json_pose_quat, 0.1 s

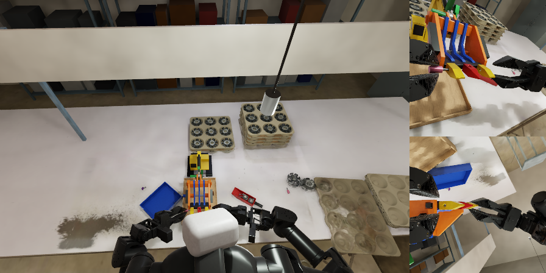R 307 -50 226, 26 96 -10, 38 -1 92, 26. L 308 102 228, 49 -72 -50, -71 0 -70, 11. Camera -57 16 1258, 64 -3 -77, -5 -100 0
{"right": {"position": [0.307, -0.050, 0.226], "rotation": [0.039, -0.236, -0.702, -0.671], "gripper": 0.026}, "left": {"position": [0.308, 0.102, 0.228], "rotation": [0.008, 0.498, -0.709, 0.500], "gripper": 0.011}}

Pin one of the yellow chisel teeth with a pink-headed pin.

{"right": {"rotation": [0.040, -0.235, -0.702, -0.671]}, "left": {"position": [0.307, 0.097, 0.229], "rotation": [0.009, 0.500, -0.711, 0.495], "gripper": 0.000}}
